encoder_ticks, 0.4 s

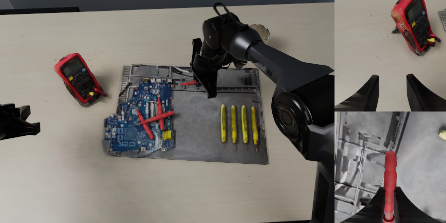R joints 29 124 -94 4 60 102, 412 -110 69, 9 5 -99, -98 -15 -9, 9. L joints 19 61 -34 -51 38 67, 286 311 166, 72 -14 -68, -19 -98 0, 29. Camera -18 -3 715, 46 -2 -89, -4 -100 0
2379,3454,982,2094,2735,3209,9,2263,2739,1662,1472,2480,2806,29

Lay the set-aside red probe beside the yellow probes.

2379,3451,979,2090,2735,3208,2,2263,2739,1662,1472,2480,2806,29
